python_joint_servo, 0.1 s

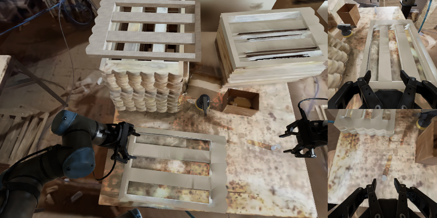R joints -56 -92 -132 -37 106 301, 394 -256 77, -3 33 -94, 100 7 0, 58. L joints -62 -82 -138 -68 61 125, 353 338 83, -3 -58 -81, -100 5 0, 87. Camera 194 203 829, 40 4 -91, 5 -100 -2
right.servo_j([-0.973, -1.610, -2.305, -0.652, 1.847, 5.252])
right.gripper.move(0.058)
left.servo_j([-1.086, -1.430, -2.413, -1.191, 1.060, 2.188])
left.gripper.move(0.087)

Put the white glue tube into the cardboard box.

right.servo_j([-1.024, -1.646, -2.331, -0.564, 1.939, 5.213])
